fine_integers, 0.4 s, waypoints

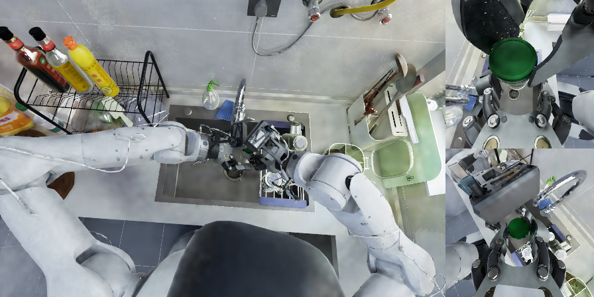R 405 25 327, 30 76 -57, 93 -37 0, 44. L 401 20 258, 25 -85 -46, -96 -29 0, 74. Camera 185 38 931, 31 9 -95, 28 -96 0
40534,2452,32689,-19861,-13541,-10318,4399,40073,1983,25816,18121,-13475,10981,7389

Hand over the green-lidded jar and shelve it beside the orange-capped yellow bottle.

40179,3253,32791,-19802,-13574,-10342,0,40234,1586,25897,18123,-13420,11010,7492
